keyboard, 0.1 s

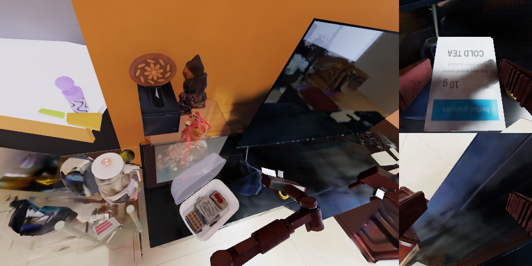R 921 645 285, 1 100 3, -84 -1 55, 91. L 520 741 376, 12 74 66, 98 0 -19, 76. Camera 865, 14 76 64, 98 -18 0

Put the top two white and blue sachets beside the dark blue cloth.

L> d25 f9 w12 e4 x6
